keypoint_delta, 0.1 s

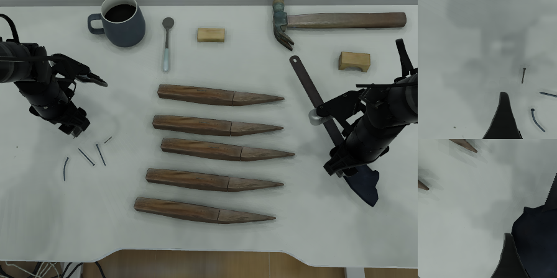R 231 777 299, -4 100 0, 84 3 54, 46. L -304 786 392, 0 100 1, 85 1 -52, 49. Camera 842, -3 91 41, 100 3 0

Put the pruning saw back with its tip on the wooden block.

R523504529533502535463499471 L500500500504500497496500502
